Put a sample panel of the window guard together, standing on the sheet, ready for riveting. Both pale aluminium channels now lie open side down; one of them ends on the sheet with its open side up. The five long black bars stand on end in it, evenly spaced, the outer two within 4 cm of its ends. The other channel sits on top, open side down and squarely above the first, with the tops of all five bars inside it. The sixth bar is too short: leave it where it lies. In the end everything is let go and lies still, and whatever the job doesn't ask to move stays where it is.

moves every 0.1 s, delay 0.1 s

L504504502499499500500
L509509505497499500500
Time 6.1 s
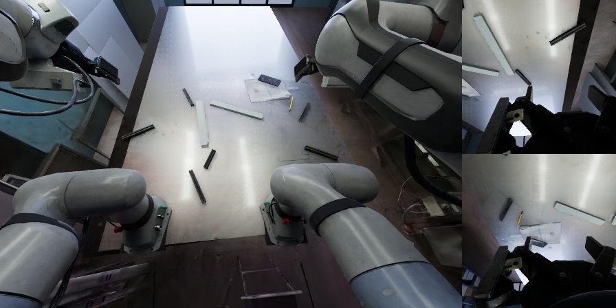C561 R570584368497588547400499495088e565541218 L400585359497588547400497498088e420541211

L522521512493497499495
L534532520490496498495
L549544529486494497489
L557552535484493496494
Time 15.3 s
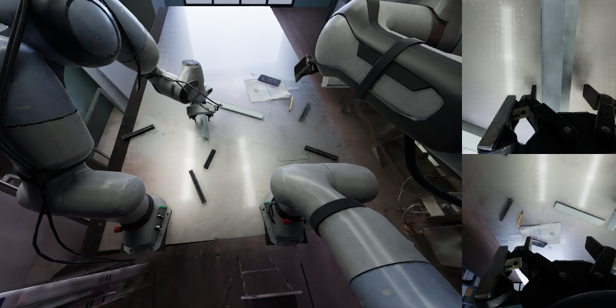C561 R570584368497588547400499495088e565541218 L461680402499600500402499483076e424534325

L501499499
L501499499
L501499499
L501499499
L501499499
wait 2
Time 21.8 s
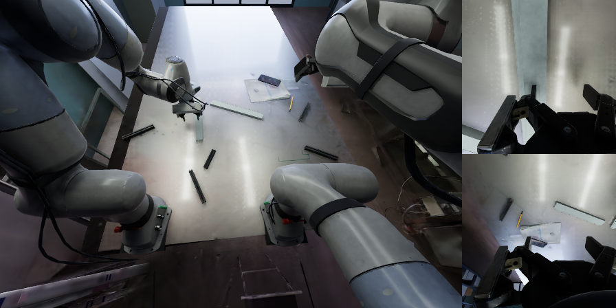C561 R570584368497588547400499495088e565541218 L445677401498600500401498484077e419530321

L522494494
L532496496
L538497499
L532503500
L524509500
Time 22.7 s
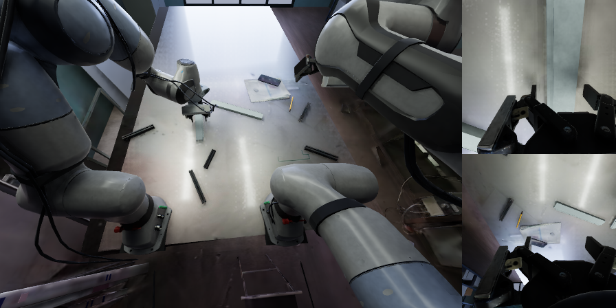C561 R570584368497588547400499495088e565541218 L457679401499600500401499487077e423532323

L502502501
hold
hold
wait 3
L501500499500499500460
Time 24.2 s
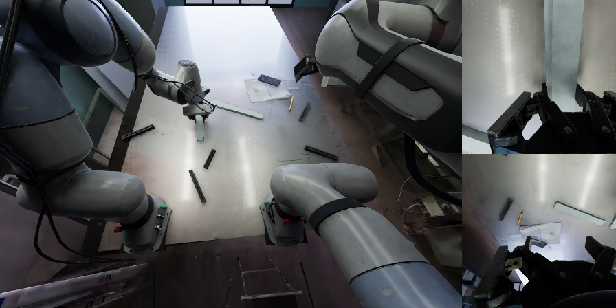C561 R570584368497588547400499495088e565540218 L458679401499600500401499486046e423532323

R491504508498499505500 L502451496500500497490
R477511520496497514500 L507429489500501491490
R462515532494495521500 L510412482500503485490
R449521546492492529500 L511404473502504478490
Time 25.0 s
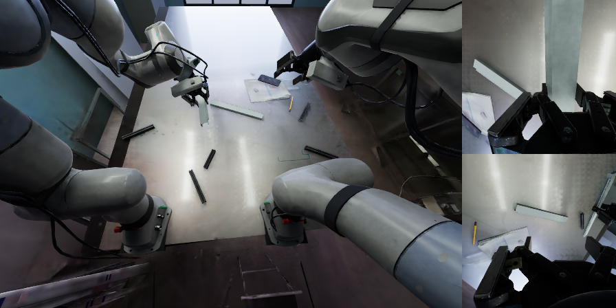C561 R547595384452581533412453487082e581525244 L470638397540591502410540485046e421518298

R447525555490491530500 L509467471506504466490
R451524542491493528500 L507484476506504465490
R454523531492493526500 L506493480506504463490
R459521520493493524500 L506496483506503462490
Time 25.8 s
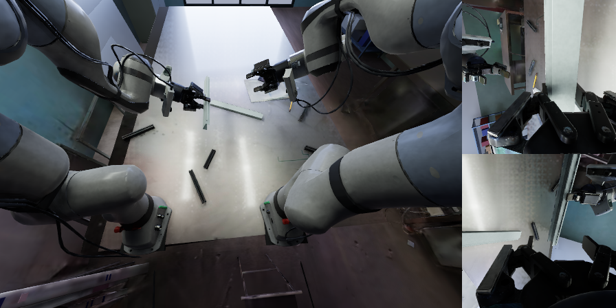C561 R521611397412546510453412490081e575516289 L479628384593536504464593494046e415519299

R476516508497497513500 L508499495506500464490
R479516509498497510500 L505497499506499472490
R482515509499497508500 L503494502505499479490
R484513508499497508500 L501492505505498487490
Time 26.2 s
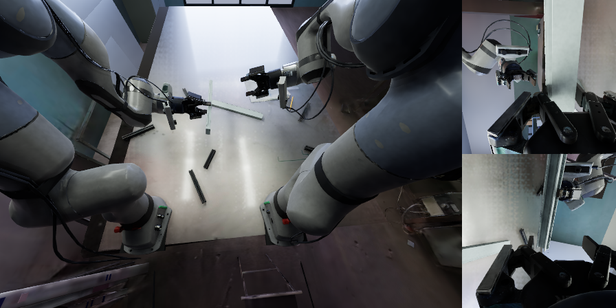C561 R514615397407535506465407492081e562517300 L481630380599510503490599496046e409524311

R487511508499498508500 L499489506504498492490
R489510507499499509500 L498488505504498495490
R489509507499499509500 L498488503504498496490
R488508506500499509500 L497489502504498497490
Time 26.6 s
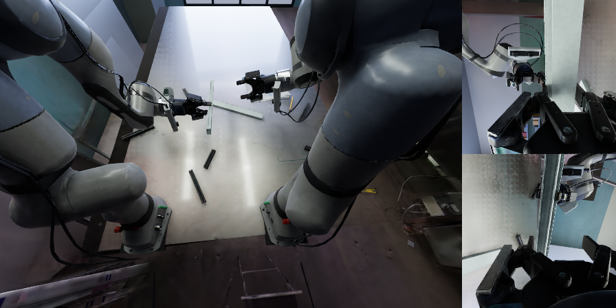C561 R509620397404527502473404495081e549521310 L482630381600503503497600497046e407527316

R488508506500498510500 L497490501504498497490
R485509506499498511500 L497492501503498497490
R483512506498498513500 L499494500
R481515506498498514500 L501497498
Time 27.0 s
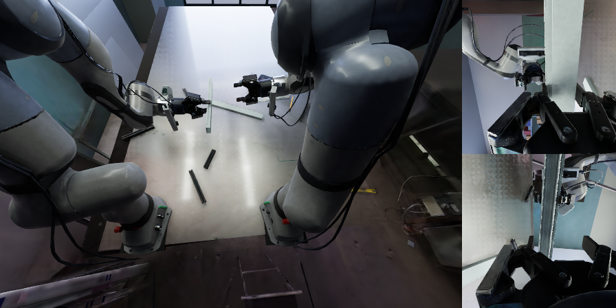C561 R505622397402519499482402497081e543526317 L481628382600501504499600499046e407527316

R480517506498497514500 L502499497
R482516506498497513500 L502500496
R485513506499498512500 L501500497
R491506507500499508500
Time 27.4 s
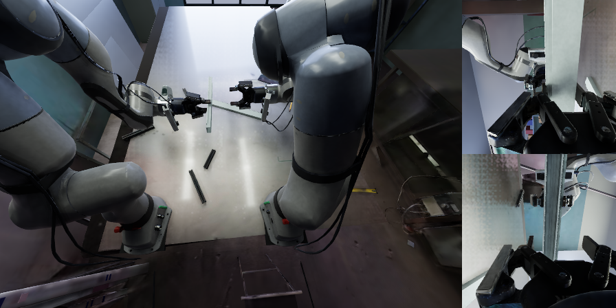C561 R499628397400506495494400500081e538533326 L481628382600500505500600500046e406527316

R496500507501500506500
R499494507502501504500
R500491507502501503500
R501491506502502503500
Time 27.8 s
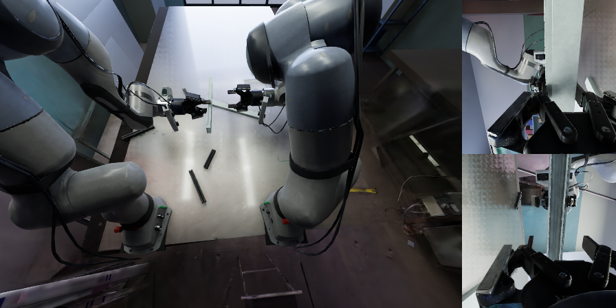C561 R497630397400502494498400502081e536538331 L481628382600500505500600500046e406527316

R501492506502502503500
R500493504501502503500
R500495502
R499497501
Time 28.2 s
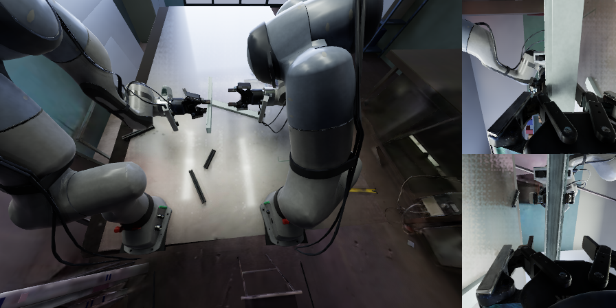C561 R498629398400500495500400501081e537538331 L481628382600500505500600500046e407527315

R499498500
hold
hold
hold
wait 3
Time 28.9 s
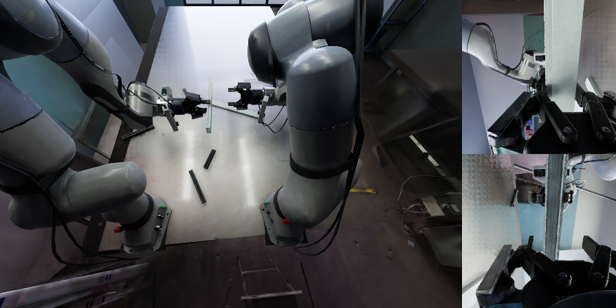C561 R497629399400499495501400500081e537538331 L481628382600500505500600500046e407527315

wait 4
R495501499
R490501498
R475500497499500499495
R462500497499500499495
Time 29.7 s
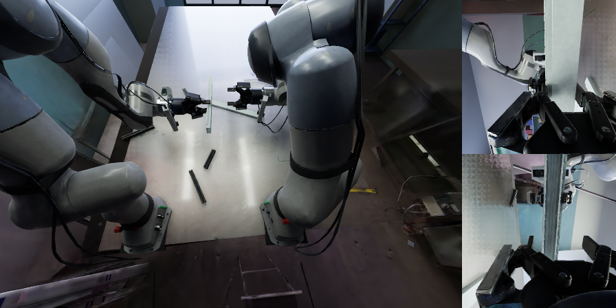C561 R496628398400499495501400500081e537538331 L481628382600500505500600500046e407527315

R452500496498500498494
R447500494497500498500
R455500494497501498500
R465500495497501498500
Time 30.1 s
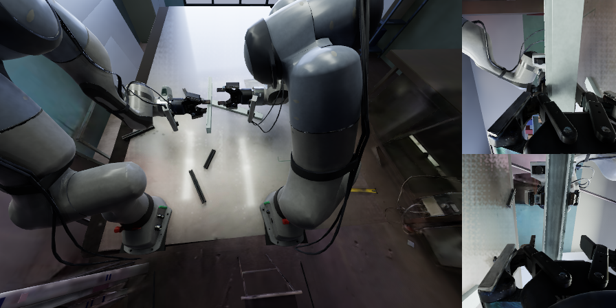C561 R481628398400499494501400499074e534536328 L481628382600500505500600500046e407527315

R479501497497502498500
R489501499497502499500
R495501500497502499500
R498502500497501499500
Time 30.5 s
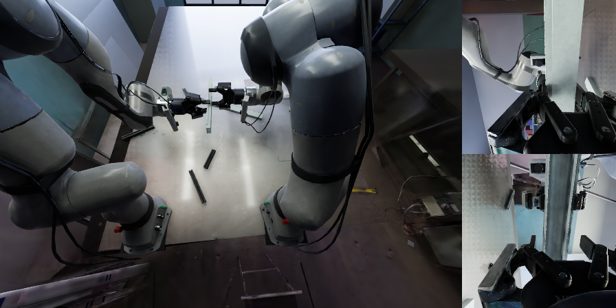C561 R475628397400499494501400499074e533535326 L481628382600500505500600500046e407527315

R498502500497501499500
R498502500497501499500
R498502500497501499460
R498502500497501499460
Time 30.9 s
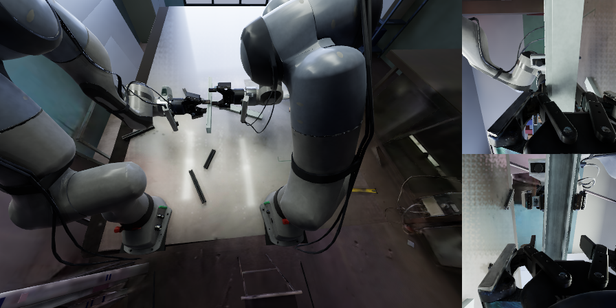C561 R475628397400499494501400500074e533535326 L481628382600500505500600500046e407527315

R498502499497501499460
R498502499498501499460
R498499498499500500460
R498499498499500499460
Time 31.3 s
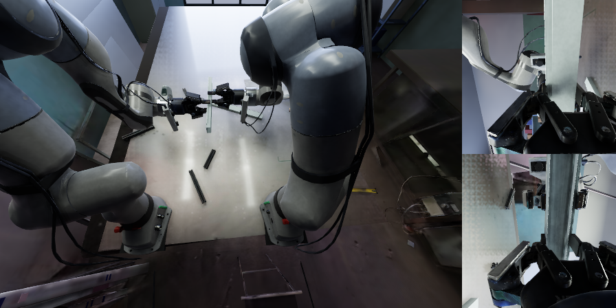C561 R475628397400500496500400502045e533535326 L481628382600500505500600499046e407527315

R498499498500500499460 L500501500501500501530
R498499498 L500500500501500501530
R498499498 L500500500501500501530
R499499499 L500500500501500500521
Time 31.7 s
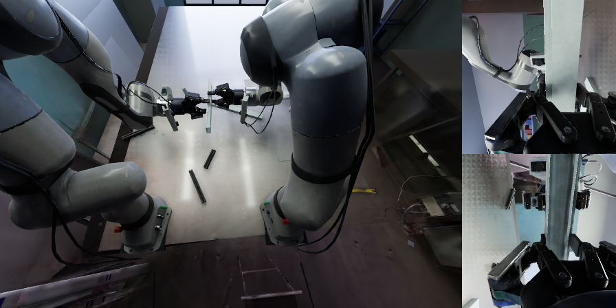C561 R475628397400500496500400502045e533535325 L481628382600500505500600499061e407527315

R503499502 L494500500501500500509
R506499503 L489500499
R506500503 L474501498500501502500
R504500502 L459501496499501503500
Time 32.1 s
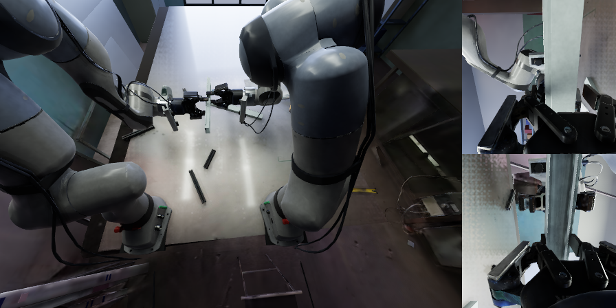C561 R474628397400501496499400502045e532534324 L480628382600500506500600499076e406527315

R504498500498501499490 L452504490495503508500
R505497500497503497490 L451506485490504513500
R512493499492508492490 L462508479484506520493
R517488497488513487490 L473511474481506526493
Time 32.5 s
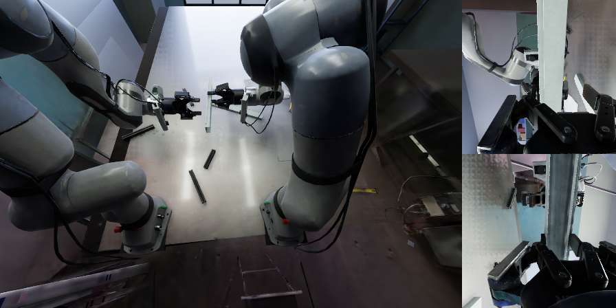C561 R476629398400504499496400505045e535531321 L467631381599511504489599492076e406524311

R522482493483517482490 L481512470479507530490
R525475487480520479490 L485514467478507532500
R527471482479520478490 L487516463477507533493
R528468480479519479490 L487519460477507533500
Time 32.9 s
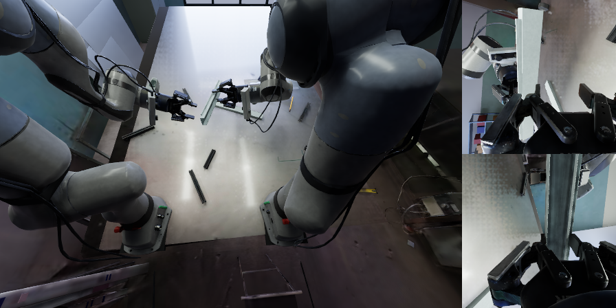C561 R483628400405526516479406525045e544522309 L463634376593537495463590475065e410520302

R528468481480519480490 L487523449477506533500
R528471485481519480490 L486527439477506533500
R521481488483518480490 L486532426477506533500
R514490492484517479490 L485534417477506534500
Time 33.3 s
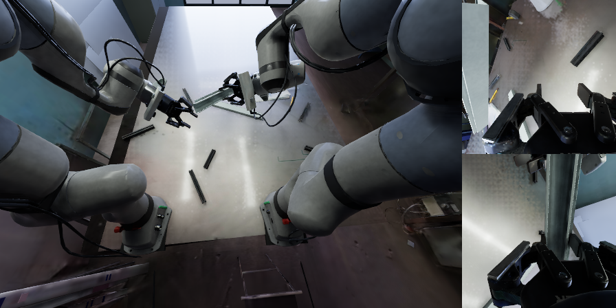C561 R494621395421555528468425557045e567515290 L461642361573563476433561457062e416516292

R506508494484517478490 L484534412477507534500
R501522497484517477490 L483534411478507534500
R496536499484517477490 L483530418480506532500
R493546501483517477490 L483528425482506529500
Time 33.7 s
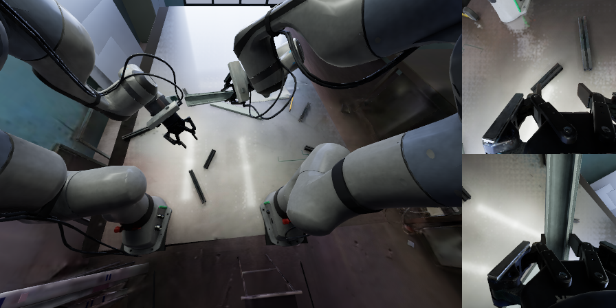C561 R495623391438572529467442574045e570515284 L459651339552574457418530451062e420515285

R491555503483516476490 L484521443486505523500
R490560505483516476490 L485515459490504517500
R488562507483516476490 L487508476494503511500
R486561509483517477490 L488504487497503507500
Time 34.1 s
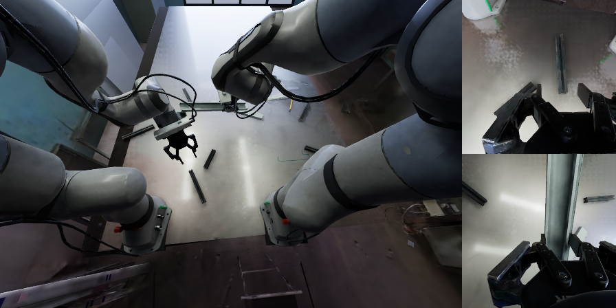C561 R493636387460589524473464589045e559514288 L457658323535576446413505451062e422515283

R483565509481518476490 L490501492498504505500
R482569508479518475490 L491500494499504504500
R485568512481516478490 L491500494499503504500
R486567516485512480490 L491500495499503504500
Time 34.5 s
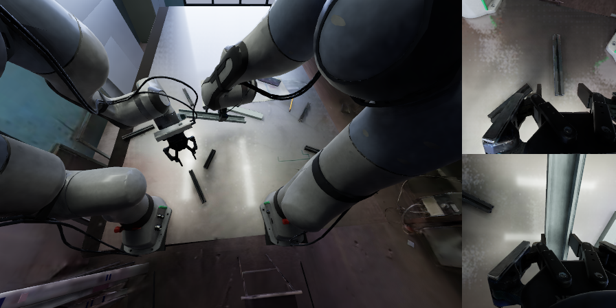C561 R489654385486599508490490599045e544519301 L456658321533576444412503452062e422515283

R489561519490507485490 L493500495499503503500
R493555519494502489490 L496499496
R496544516497499492490 L498499497
R497534512498498495490 L499498498
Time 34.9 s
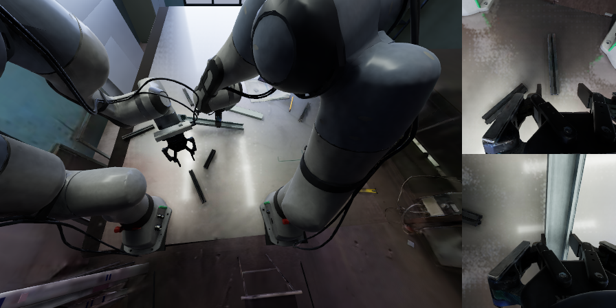C561 R487670388497600501497499600045e533526311 L455659321529577443411500454062e423515283

R496523509499498496490 L499498498
R496517508499498498490 L499498498
R496512506 L500499499
R496511506
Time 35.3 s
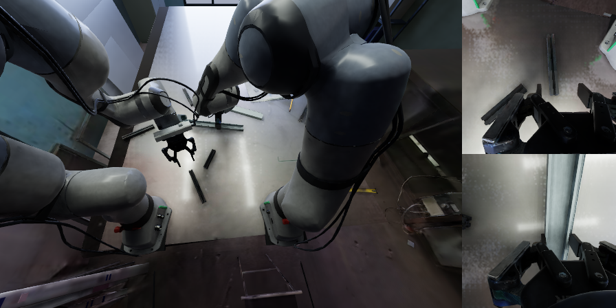C561 R487673389498600501497499600045e529529314 L455658320529577443411500454062e423515283

R497512505
R497512505499498498490
R497512505499498498490
R497511505
R499509504
R501506503
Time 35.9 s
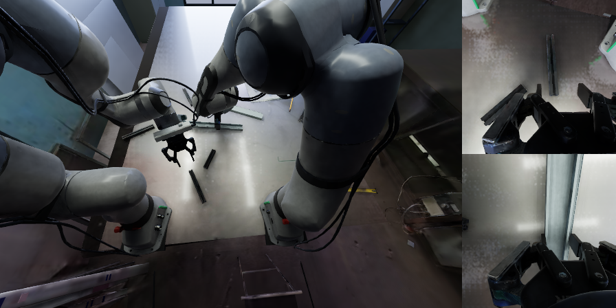C561 R486675390498600500497499600045e528530316 L455658320529577443411500454062e423515282

R502502502
R502499500
R502497498
R502496497
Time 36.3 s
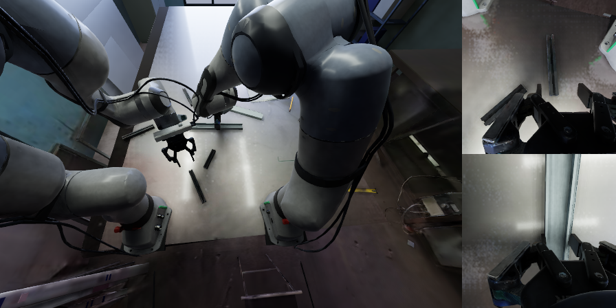C561 R486677391499600500496500600045e527532317 L455658320529577443411500454062e423515282

R501496497
R501496498
R500496498
R500496498
R500496498
R500496498
